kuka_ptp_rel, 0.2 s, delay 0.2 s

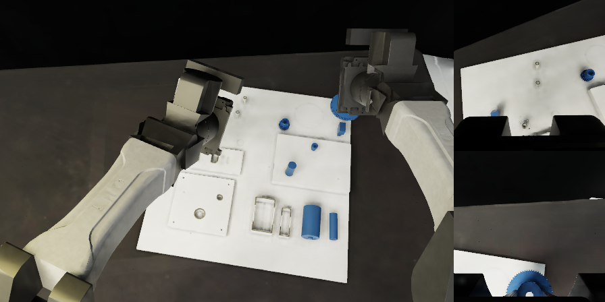R joints -4 126 102 -24 0 0, 552 -292 72, 67 -5 -74, -7 -100 1, 29. L joints -28 129 105 -24 0 0, 499 -15 62, 60 -31 -74, -46 -89 0, 10. Camera 154 -14 735, 42 -4 -91, -7 -100 1

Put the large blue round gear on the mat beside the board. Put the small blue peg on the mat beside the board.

R: PTP_REL {A1 -2.29, A2 -0.11, A3 -1.59, A4 1.60, A5 -0.44, A6 -0.13}
R: GRIP(18.1)
L: PTP_REL {A1 2.57, A2 -2.13, A3 -3.67, A4 1.78, A5 0.42, A6 0.17}
L: GRIP(4.0)
